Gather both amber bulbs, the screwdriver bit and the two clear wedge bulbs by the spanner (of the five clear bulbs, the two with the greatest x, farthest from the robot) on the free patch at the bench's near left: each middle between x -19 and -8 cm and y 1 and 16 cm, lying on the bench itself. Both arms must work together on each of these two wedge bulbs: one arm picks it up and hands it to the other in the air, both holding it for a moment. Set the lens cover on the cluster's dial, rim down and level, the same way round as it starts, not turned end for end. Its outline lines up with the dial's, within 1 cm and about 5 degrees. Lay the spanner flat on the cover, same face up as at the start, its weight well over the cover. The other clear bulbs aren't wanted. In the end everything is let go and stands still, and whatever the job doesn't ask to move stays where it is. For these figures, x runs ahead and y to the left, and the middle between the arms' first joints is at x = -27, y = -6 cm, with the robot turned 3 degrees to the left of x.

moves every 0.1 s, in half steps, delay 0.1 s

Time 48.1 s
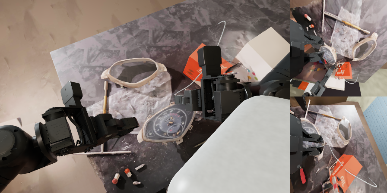C572 R527668306474591533596520520011e614583322 L496661288564574523565433536022e415595205

R409490504513474519490 L507490599499482463500
R426490503511478516490 L510500569500488471500e516540540
R442490505511484515490 L509506547500492480500e515538527
R460492504508488510490 L511508529499494485500
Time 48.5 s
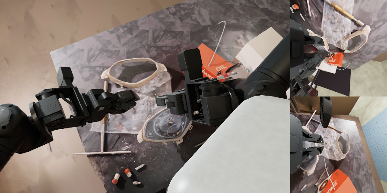C572 R513667306460585534589528535010e607583324 L498660302575560529547422541022e417599213

R475498501505492505490 L510508522498496489500
R485496501 L508504512499498494500
R492496500 L504502503
R496496501
